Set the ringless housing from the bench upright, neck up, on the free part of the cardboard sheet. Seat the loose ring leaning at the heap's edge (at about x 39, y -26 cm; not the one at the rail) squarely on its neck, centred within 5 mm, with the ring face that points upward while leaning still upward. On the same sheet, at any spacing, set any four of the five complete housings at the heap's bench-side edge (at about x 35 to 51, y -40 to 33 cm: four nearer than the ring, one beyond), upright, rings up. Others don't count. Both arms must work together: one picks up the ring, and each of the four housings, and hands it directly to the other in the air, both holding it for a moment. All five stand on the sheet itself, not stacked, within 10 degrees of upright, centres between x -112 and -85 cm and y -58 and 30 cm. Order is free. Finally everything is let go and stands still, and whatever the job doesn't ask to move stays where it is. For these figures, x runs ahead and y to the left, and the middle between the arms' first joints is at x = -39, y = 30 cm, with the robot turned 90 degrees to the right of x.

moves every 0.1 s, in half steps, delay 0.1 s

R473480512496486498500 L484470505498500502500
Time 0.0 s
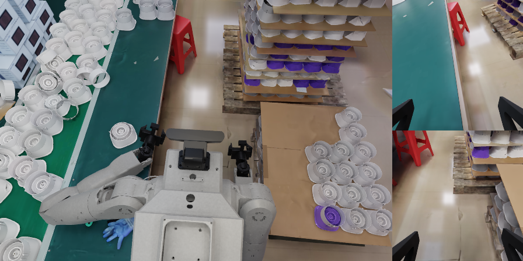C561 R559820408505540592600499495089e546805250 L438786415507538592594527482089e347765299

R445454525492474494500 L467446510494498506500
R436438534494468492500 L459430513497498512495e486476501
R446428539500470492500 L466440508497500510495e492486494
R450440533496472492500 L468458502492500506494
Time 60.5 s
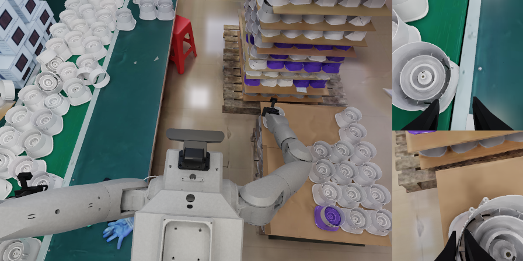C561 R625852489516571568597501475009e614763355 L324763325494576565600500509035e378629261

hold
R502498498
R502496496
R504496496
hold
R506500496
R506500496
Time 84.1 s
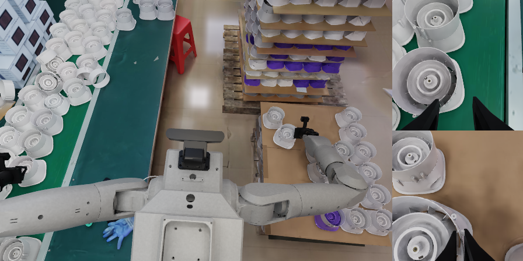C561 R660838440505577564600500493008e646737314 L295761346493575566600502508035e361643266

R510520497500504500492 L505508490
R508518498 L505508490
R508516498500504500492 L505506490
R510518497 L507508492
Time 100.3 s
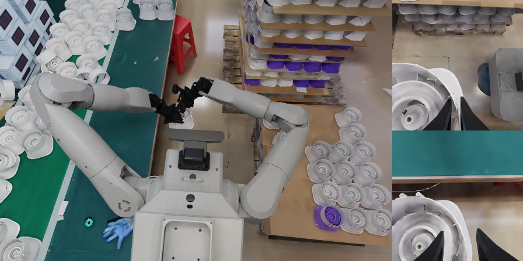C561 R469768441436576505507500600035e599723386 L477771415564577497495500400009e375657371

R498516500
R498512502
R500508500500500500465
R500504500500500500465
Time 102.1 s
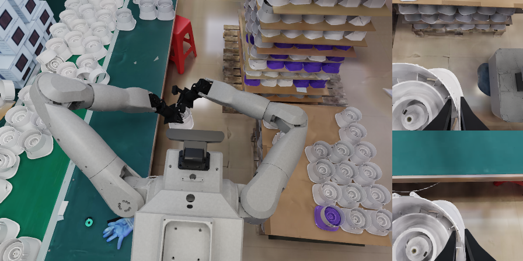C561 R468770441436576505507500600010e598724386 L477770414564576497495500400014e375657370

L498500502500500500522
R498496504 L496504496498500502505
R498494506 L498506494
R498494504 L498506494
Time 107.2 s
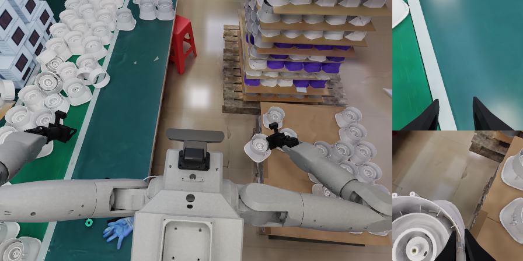C561 R601805408477577560594501535009e651714286 L339758395522576562594501466035e352647282

R573518478500518500491e499470476 L429506478498482500500
R579524473500520500491e499470478 L429508478498480500500
R586538463498522500491e499474476 L428510476498480500500
R596544460496522498491 L431510478498480498500
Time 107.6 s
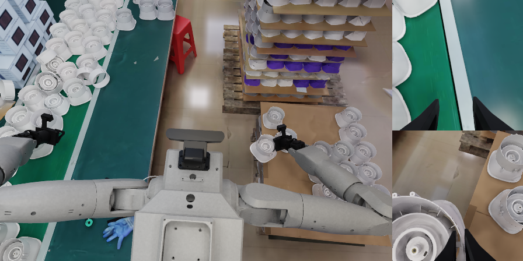C561 R613808405482576563597501526009e651710282 L324759391513575565598502479035e352647281

R584538469498520498491 L433510478498482498500
R567534480500518498491 L431510478498482500500
R557534488502516500491 L430510476498480500500
R557540486500516500491 L430512476498480498500
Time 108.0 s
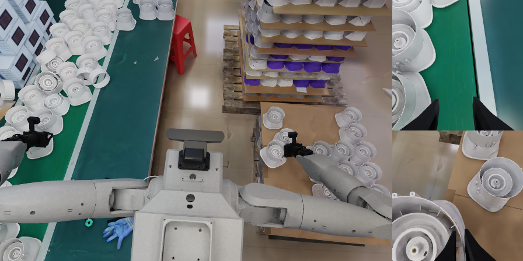C561 R628815400492577564599501512009e651709280 L309760388504575566600502492035e351649281

R557548486500514500491 L434512476498482498500
R550556491500514500491 L435512478498482498500
R542558493500512500491 L439512478498484498500
R536560496500512500491 L459510484498488500500
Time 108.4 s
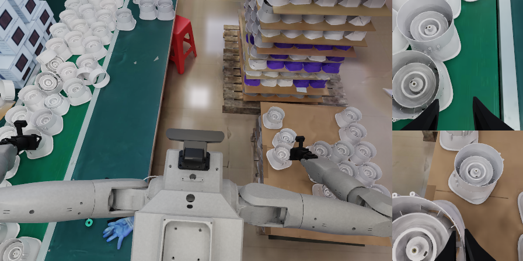C561 R640825398499577564600500502009e651711282 L296761384496575566600501505035e349652281

R534558498500510500491 L483508489498494498500
R528550500500510500491 L496504492
R520540499500508500491 L498504494
R514532499 L500506494
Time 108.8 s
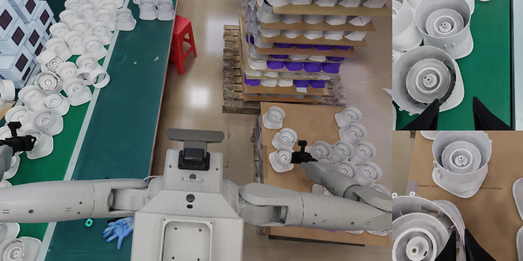C561 R646835397504577563600500494009e651715286 L293761384494575566600501507035e349653281

R512528499502504500491 L500506494
R512524499 L502506494
R508520500500504500491 L502506494
R506516500 L502504494
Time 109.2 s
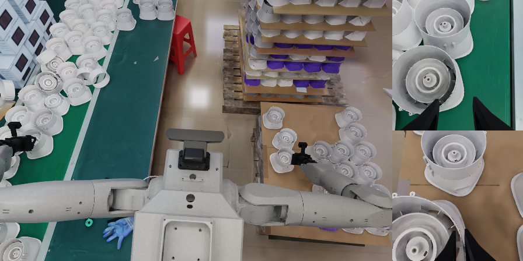C561 R648839397505577564600500492009e651717288 L293762383494575566600501508035e349653281

R506514500 L500502496
R508516500500502500491
R508516498
R504512500500502500491
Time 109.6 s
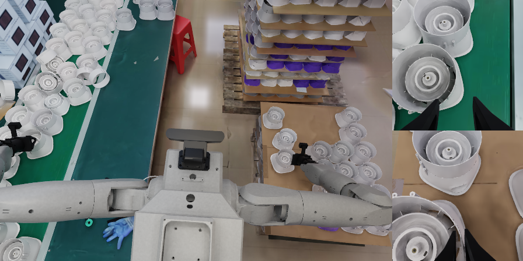C561 R650842397506577563600500490009e651718289 L293762383494575565600501508035e349653281

R500506500
hold
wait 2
R498522502 L497520522
R494540504 L495538544
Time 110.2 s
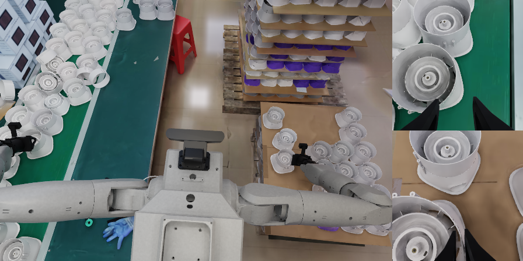C561 R651843397507577564599500490009e651720290 L292762384494575565600501508035e347654282

R492536504 L501540542
R490534501 L506550538
R496532500 L498554540
R502528502 L496544540
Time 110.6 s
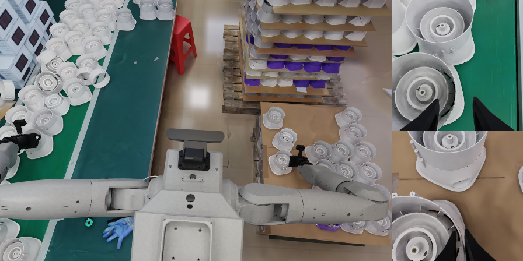C561 R649851398506577563599500490009e651723294 L291770393494575566600501508035e343661287

R502516500 L504544528
R496506500 L501544512
R500500500500500500491 L500500500
R500500500 L500500500
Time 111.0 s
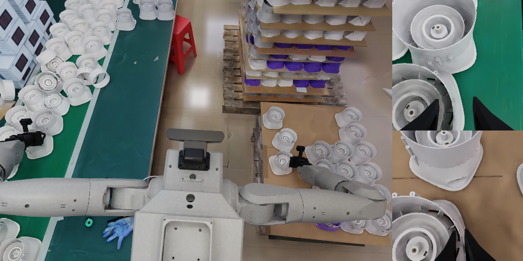C561 R650852398507577563599499489009e650724295 L292777397495576565600499508035e340666290

L496498498
L502504502
L504506502
hold
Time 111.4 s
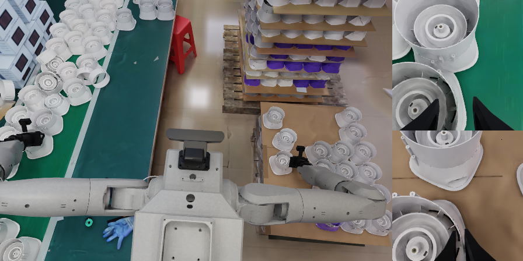C561 R650852398507577563599499489009e650724295 L291776397495576565600500508035e340666290

hold
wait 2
R500500500500500500527 L498512504
R500500500500500500527 L496526506
R500500500500500500522 L498528506
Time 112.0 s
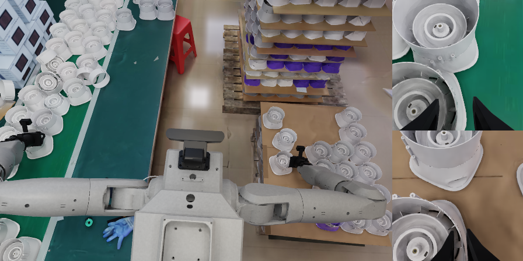C561 R650852398507577563599499489031e650724295 L291778397495576565600500508035e339667291

R500502498500500500505 L500522506
L498508502498498500465
L496502500500498500464
L500498500500500498479
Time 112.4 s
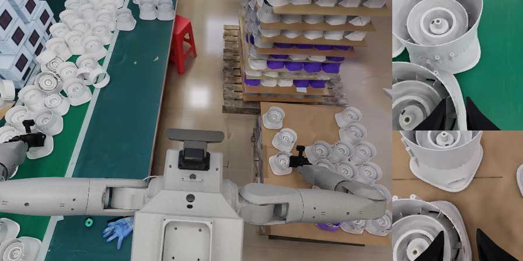C561 R651852398507577563599499489035e650724295 L290781398494576565600501509010e338670292

L500498500500500498491
L500498500500500500491
L502498500500500500491
R500470500
R500440500
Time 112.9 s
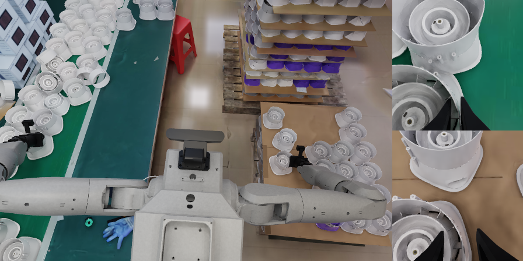C561 R649851398507577563599500490035e651723293 L291781398494576565600500508010e338670292

R502444498
R516434501 L500492500
R510432497 L500486500
R500450496 L500486500
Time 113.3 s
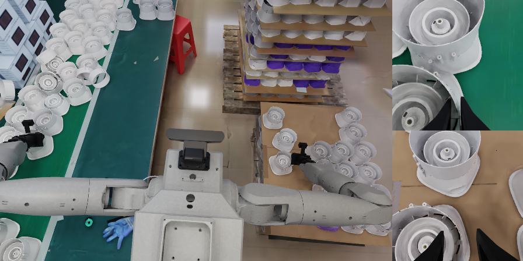C561 R649839397507577563599500489035e651718289 L291781398494576565600500508010e339669292

R506476502 L500460500
R506496500 L502444502
L502436504
L498446504
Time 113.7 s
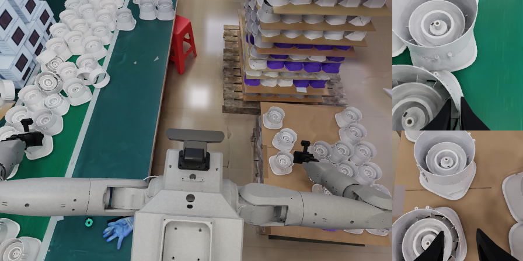C561 R651835398508576564599500489035e651715286 L293775397495577564600499508010e340666291

L498458502
L500466502
L500468504
L502472504
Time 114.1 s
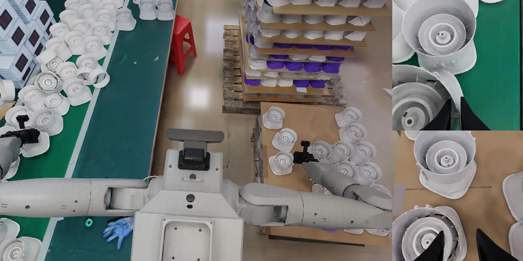C561 R651835398508577564599499489035e651715286 L292769397494577564600500509010e342662289

L500476502
L500476502
L500476504
L500474504
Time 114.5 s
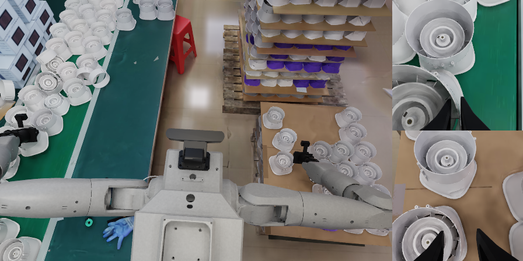C561 R651835398508577564599499489035e651715286 L292766397494577564600500509010e343660288

L500480504
L500486502
L500490504
L500492504
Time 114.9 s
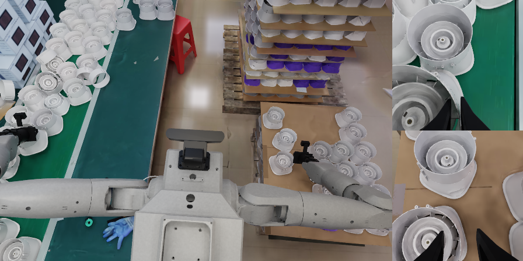C561 R651835398508577564599499489035e651715286 L292764397494577564600500509010e344659288

L498492504
L498490504
L500490504
L500492504
L498492504
L500490504
L500492504
L500492504
L498490504
R478480501500492500500 L529488508502508500491
R454460503500486500500 L561486512502516500491
R458462503502488502500 L557484513502514500491
R470456504502490500500 L553482511502514500491
R468454500500488498500 L559486508502516502491
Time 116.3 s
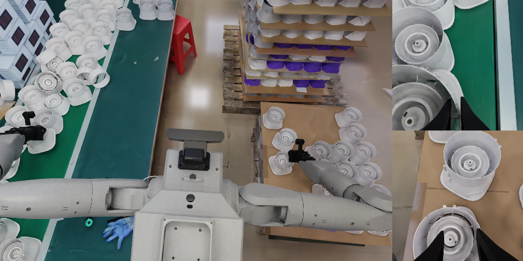C561 R641830399501577564600500499035e651713284 L304764398502577564600499499010e345657287

R454450499500484500500 L567482510502518502491
R450446505502484500500 L573482514502518500491
R452448505502484500500e499472490 L573484514502518500491
R452450503502484500500e500472492 L571486512502518500491
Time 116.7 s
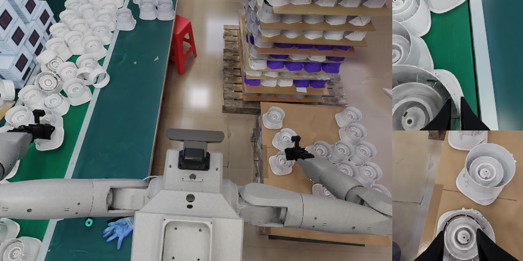C561 R630820400494577564600500510035e651710281 L318762400509577563599500486010e347654287

R444456497498482500500 L571486512502518500491
R439466488496482500500 L573486512502520502491
R445468493498484500500 L573486510502520502491
R446460507500484500500 L571486510502518500491
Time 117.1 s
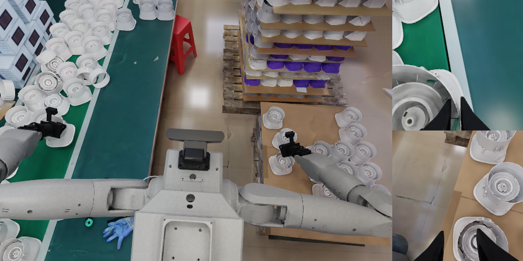C561 R618812400485577562597500523035e651707281 L332760402517576562596500473010e348652286

R447458511500484498500 L571490510502518500491
R445458513502484500500 L571490510502518500491
R441462514502484502500 L573492510502518500491
R441464514500484500500 L573492508500520500491
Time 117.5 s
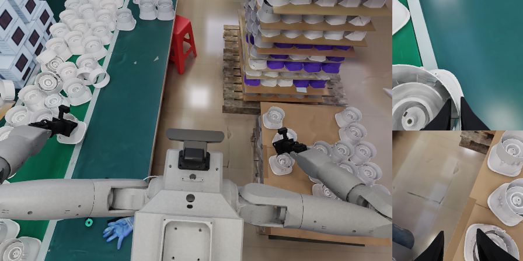C561 R607804402478577560594500534035e651707281 L347759404525576560592500461010e348651287

R441466516500484500500 L573494508500520500491
R433466520502482500500 L571496508500518500491
R431470520502482500500 L573500508500518500491
R433470520500482502500 L573500508500518500491e490512507
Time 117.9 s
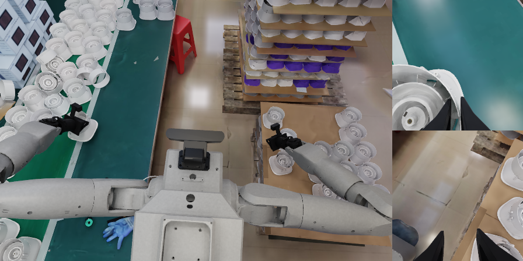C561 R595798405472577557590499544035e651709284 L361758406533576556586501449010e348651289

R433472522500482502500 L575502507500518500491e489516509
R435472524502484500500 L577502507500518498491
R433474522500484500500 L575496509502518498491
R429474522500482502500 L575500509502520500491
